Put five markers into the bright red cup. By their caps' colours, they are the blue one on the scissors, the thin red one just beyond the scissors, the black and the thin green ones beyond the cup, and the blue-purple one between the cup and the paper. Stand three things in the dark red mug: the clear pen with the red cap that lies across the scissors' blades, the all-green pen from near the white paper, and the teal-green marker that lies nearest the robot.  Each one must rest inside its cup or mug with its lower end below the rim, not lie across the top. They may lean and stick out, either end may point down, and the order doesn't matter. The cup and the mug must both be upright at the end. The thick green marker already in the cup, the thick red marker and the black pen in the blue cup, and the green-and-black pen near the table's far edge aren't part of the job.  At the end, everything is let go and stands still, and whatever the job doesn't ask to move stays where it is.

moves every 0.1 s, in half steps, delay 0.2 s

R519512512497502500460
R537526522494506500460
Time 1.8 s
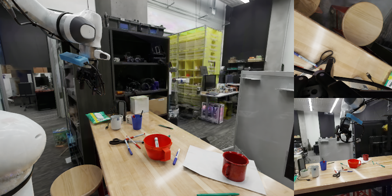C511 R431526424480597512417477551088e412450300

R559538537493510502460
R577546549492512500460
R586548558490514499470
R567534548491510497480
R567532551491510497490
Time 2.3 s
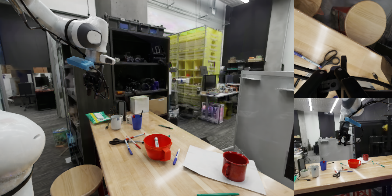C511 R437532427479597509420477555049e415449306

R570532551490512499500
R579536554490516499500
R565528545491514497500
R569532547490514499500
R570534548490514499500
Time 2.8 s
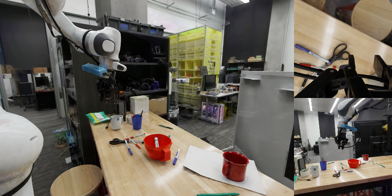C511 R448540434479598505423480561034e421447320

R580538552487516499500
R567530543490514499500
R570534542489514500500
R572536541489516500500
R580540544486518500500
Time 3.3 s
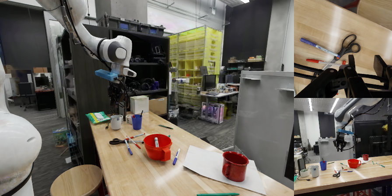C511 R459547440478598501428483568034e429449332

R564530534489514500500
R569534533487514502500
R570536531486514503500
R578540531483516503500
R563530524484514502500
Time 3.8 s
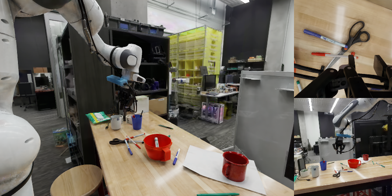C511 R469554446477597499434485573034e436452342

R567534526486514503500
R571536524485514505500
R578540525483516503500
R565530518486512503500
R567534520486512503500
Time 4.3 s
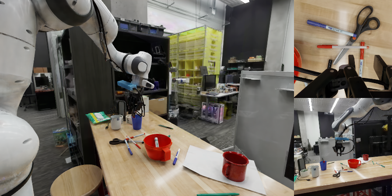C511 R482563450474596494441489580034e444458353

R570538520485514505500
R580542521485516505500
R564534517486512503500
R567540517487512504500
R568542516487512504500
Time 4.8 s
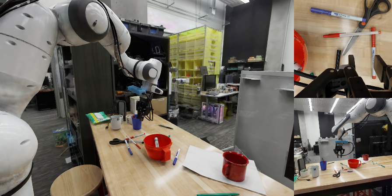C511 R493571453470595490447492585034e452467362

R577548515486514506500
R561536512487510504500
R558542512489510503500
R551542510490510504500
R547540509490510504500
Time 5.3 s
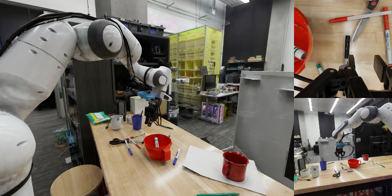C511 R504581455467594487453495588034e460478370

R544536506490510504500
R538530506492508503500
R527518507493508502500
R520512505494506503500
R513508504494506503500
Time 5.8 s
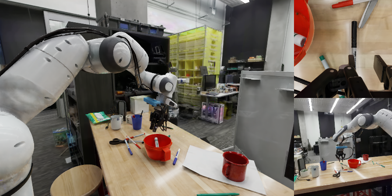C511 R511589455465592485457498590034e466487374

R511508503494506503500
R510508501496506501500
R508510500496506501500
R508510500496506501500
R508506500496506501500
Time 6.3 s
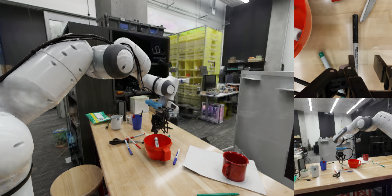C511 R513593456464592484458499591034e468491376

R508502500
R507496501
R506494500
R506492500
R506490500
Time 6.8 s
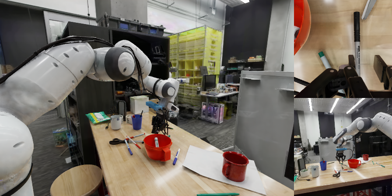C511 R513595456463592484459499591034e468493376

R503492500
R503494500
hold
hold
hold
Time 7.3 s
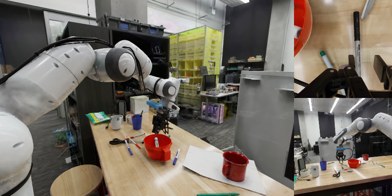C511 R514594456463591484460500592034e469494376

hold
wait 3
R499506501500494500500
R499512501501490501500
R499512501501490501500
R499518501501486501500
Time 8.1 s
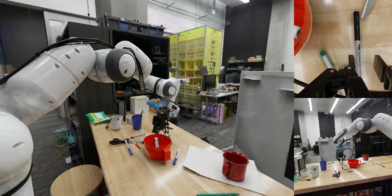C511 R514594456463591483460501592034e469495377

R500518503501482501500
R500516503500484500500
R503518503501484499500
R504520501501484499500
R506516500500484497500
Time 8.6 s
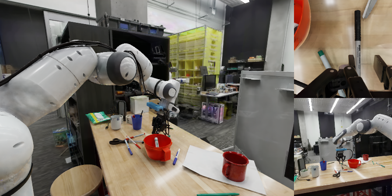C511 R514597456462591482457500590034e469497377

R506518500500486497500
R504520499500488497500
R504516499500490497500
R506516497500490497500
R507516498501490496500
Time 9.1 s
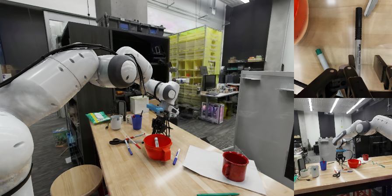C511 R514600456462591481455500589034e470499378

R506516500503490497500
R507518501503490497500
R507518501503492497500
R509520503503492497500
R509520503504492496500
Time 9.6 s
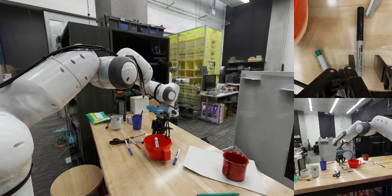C511 R513602456462590480454500589034e470500379

R510520504504492496500
R510520504504492496500
R511522505504492496500
R513522507506492494500
R511524508506492494500
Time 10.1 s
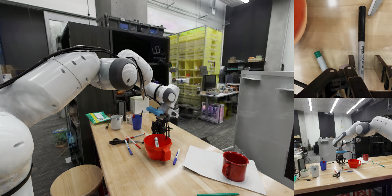C511 R513604455461590479454501589034e470501379

R500500500500500500500
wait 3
R500500500500500500466
R500500500500500500466
R500500500500500500470
R499500499500500500480
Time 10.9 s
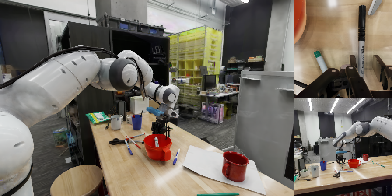C511 R513604455461590479454501589031e470501379

R499502499500500500490
R499500499500500500492
R499502499500500500492
R499502499500500500492
hold
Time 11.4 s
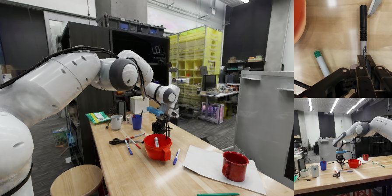C511 R513604455461590480454500589008e470501379

hold
R500486500507494496492
R501472501514490494492
R504448504527482490492
R507424501536476485493
R508408494542470482493
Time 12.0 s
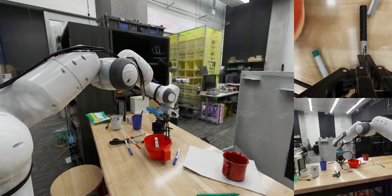C511 R513604456461590481454499589008e470501379

R505402486545468482493
R500404477545466482493
R498410473543464481493
R495416470543464481493
R495418470543464481493
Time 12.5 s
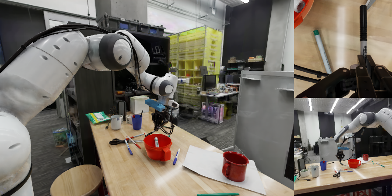C511 R516591460472596497441485579008e467484371

R496418466542464479493
R499418463542462477493
R501418459541462475493
R503418456541460475493
R505420449538460475493
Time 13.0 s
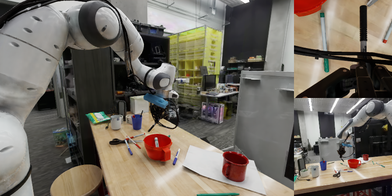C511 R517576458483597517421476557008e460468358

R507420443536460474493
R509422433533460471493
R508424428532460470493
R508434414530458468493
R508442405528460468493
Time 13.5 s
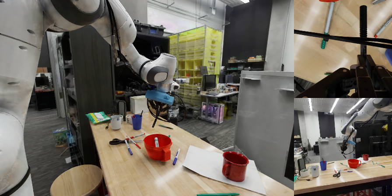C511 R519563452489594534407478530008e453458347

R506460422522470474493
R504486429518474476493
R503504439517478477493
R505516443515480478493
R506516448512482481493
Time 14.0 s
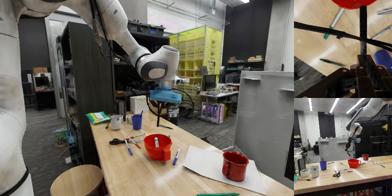C511 R519556439492590543401488507008e444452337

R509508456511486483493
R511504466510490484493
R511502474510492487493
R512504479510494487493
R514506480508494489493
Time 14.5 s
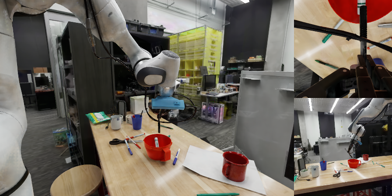C511 R519561433492588546400493496008e443452335

R515506478508494489493
R517508480508496489493
R519504483508498489493
R520500485507500490493
R518496487505500491493
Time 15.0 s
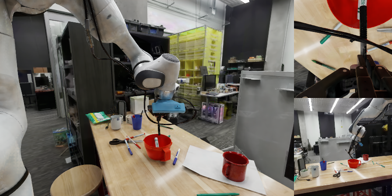C511 R518563432492587548400495491008e443452335

R520494488505500491493
R520494488505500491493
R520494488505502491493
R515494490504502493493
R508496491
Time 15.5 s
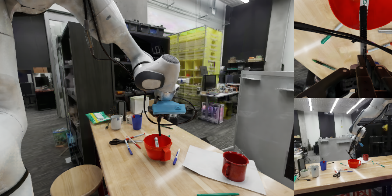C511 R518564431493587549401497491008e443452335

R503494494
R497494497
R497494500
R496496501
hold
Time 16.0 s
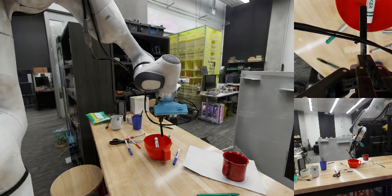C511 R521563430496586550400500491008e442451335

hold
R497502503
hold
hold
hold
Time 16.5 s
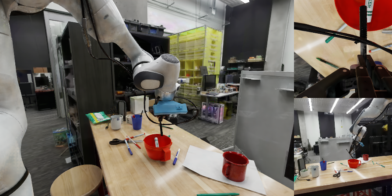C511 R520563430496586550400500491008e442451334

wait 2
R504526493
R507550487
R507572481
R508584483
R510578487
R508566491
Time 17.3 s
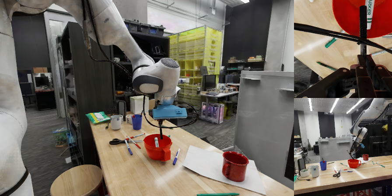C511 R520568428496586550400500493008e443452335

R508548497
R508532500
R507522501
R507516504
R507512504500496500527
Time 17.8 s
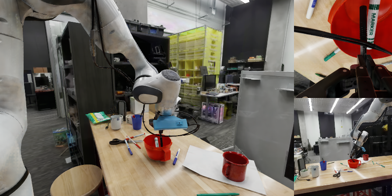C511 R520578425496587550400499493008e448454338

R506512503500496500527
R507510504500496500525
R507508504500496500515
R497486503496492499505
R489464503490488496500
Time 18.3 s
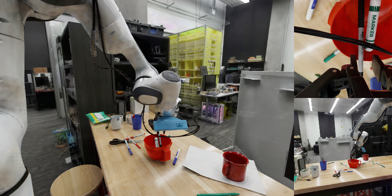C511 R520579425496587550400499493029e448454338

R455442515481478493500
R420424526473474493500
R396434533472472495500
R392452532470472494500
R406476520473478496500
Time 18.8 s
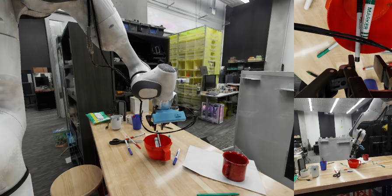C511 R515573428495591542402503481034e444452337

R417510512472478495500
R425536509469478495500
R438542504472480495500
R448560508472480495500
R456574508473478493500
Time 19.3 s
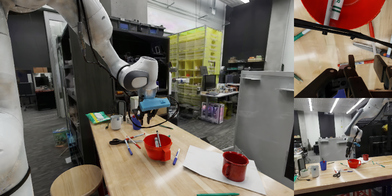C511 R498570435495596527407505464034e438451337

R465576508473480493500
R476580510476482493500
R488576513479486493500
R496570516481488493500
R502560516486490495500
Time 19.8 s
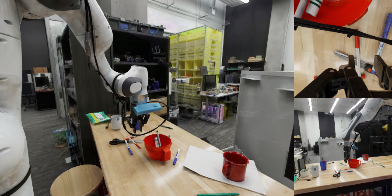C511 R489582435496599512414502450034e442453343

R506550514489492495500
R510536513491496495500
R512530511493498496500
R513526510494500494500
R513524510494500494500
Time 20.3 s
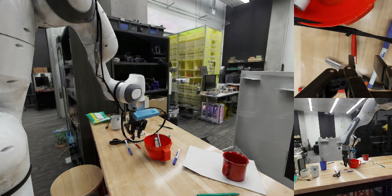C511 R487592436497600504418500443034e446457349

R511526508494500494500
R511526508494498494500
R511526508494498494500
R511522508496500496500
R511516508
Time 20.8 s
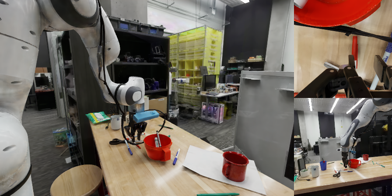C511 R487595436498600501420499441034e448458351

R511510508
R513506507
R513506507
R510506507
R507506504
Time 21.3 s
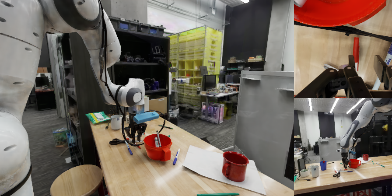C511 R488597436499600500420499440034e449459353

R503504503
hold
hold
hold
hold
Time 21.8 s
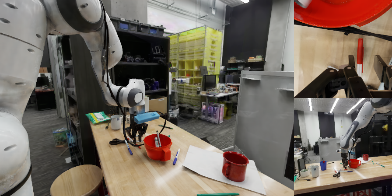C511 R489598437500600500419500441034e450460354

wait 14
R500504497
R501510499500498500500
R501512499
R503518497500496500500
R503524500
R503524500500494500500
R503528503
R503530503
R501530504
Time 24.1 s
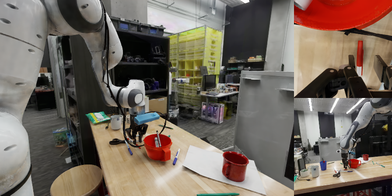C511 R489599436500600499420500440034e450461354

R501528504
R503528506
R503526506
R503528506
R503528506
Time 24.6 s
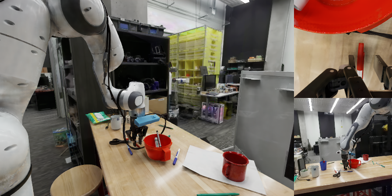C511 R489602436500600499420499440034e451462355

R503528506
R503528506
R503526506
R502526507
R502528507
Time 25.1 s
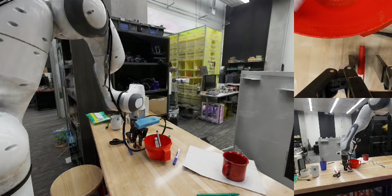C511 R489604436500600499420499440034e452463356

R502528507
R500500500
hold
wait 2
R500500500500500500466
R500500500500500500466
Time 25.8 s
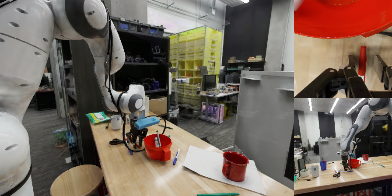C511 R489605436500600499421500439034e452463357

R500500500500500500470
R499502499500500500480
R499502499500500500490
R499502499500500500491
R499502499500500500491
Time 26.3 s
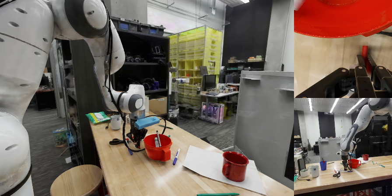C511 R489605436501600500421500439010e452463356

R496478499501498496491
R493454496501498493491
R496410490504494484491
R495374482505492477491
R511352463504492473491
R524346446502492469491
R549360428499494466491
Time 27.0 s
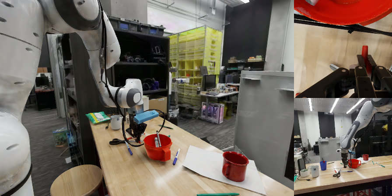C511 R490595437507600503423507436010e447459351

R568376418496494466491
R573404421494496469491
R574426426492496470491
R572442433492496473491
R574452438491498475491
